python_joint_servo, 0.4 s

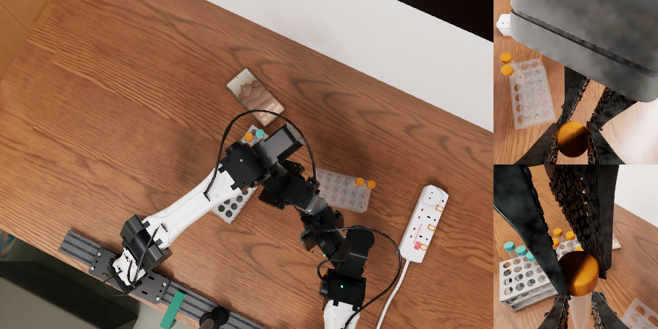R joints 11 75 46 -3 -44 -22, 333 -63 232, 47 80 -37, 86 -51 -1, 15. L joints -30 113 117 -72 40 57, 337 -58 273, -5 -69 -72, -100 5 2, 20. Camera 159 -11 1470, 16 8 -98, 44 -90 0
right.servo_j([0.196, 1.310, 0.811, -0.045, -0.774, -0.391])
right.gripper.move(0.015)
left.servo_j([-0.517, 1.976, 2.046, -1.261, 0.701, 0.988])
left.gripper.move(0.020)

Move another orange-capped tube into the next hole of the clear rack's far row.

right.servo_j([0.196, 1.310, 0.811, -0.041, -0.774, -0.391])
right.gripper.move(0.009)
left.servo_j([-0.517, 1.981, 2.057, -1.277, 0.696, 0.990])
left.gripper.move(0.032)
